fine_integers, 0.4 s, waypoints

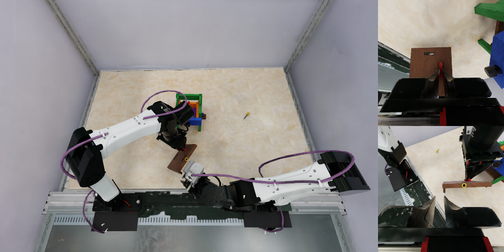R 63 18 149, 53 78 -34, 82 -57 -1, 22. L 201 35 116, 7 -3 -100, 82 -57 8, 8. Camera -108 -19 862, 48 3 -88, 0 -100 -3
6290,1827,14877,-19555,-10153,-13642,2188,20102,3545,11614,27288,14234,788,793

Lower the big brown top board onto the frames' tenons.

6291,1812,14847,-19583,-10245,-13607,2180,18553,4172,11468,27876,14478,-33,0
